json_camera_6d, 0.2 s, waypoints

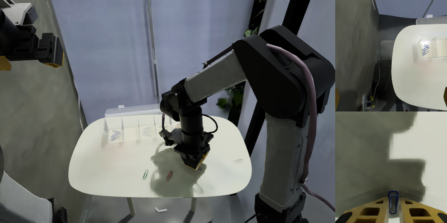R 84 152 673, 15 82 56, 63 -51 58, 7. L -295 -103 496, -3 33 94, 100 -6 6, 94. Camera 566, 0 -76 -65
{"right": {"position": [0.084, 0.152, 0.673], "rotation": [-0.760, -0.269, 0.591, 0.633, -0.511, 0.581], "gripper": 0.007}, "left": {"position": [-0.295, -0.103, 0.496], "rotation": [-0.077, -0.943, 0.325, 0.996, -0.062, 0.056], "gripper": 0.094}}

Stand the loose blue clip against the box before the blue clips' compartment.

{"right": {"position": [0.082, 0.153, 0.670], "rotation": [-0.749, -0.270, 0.605, 0.647, -0.497, 0.578], "gripper": 0.000}, "left": {"position": [-0.295, -0.103, 0.496], "rotation": [-0.077, -0.943, 0.325, 0.996, -0.062, 0.056], "gripper": 0.094}}
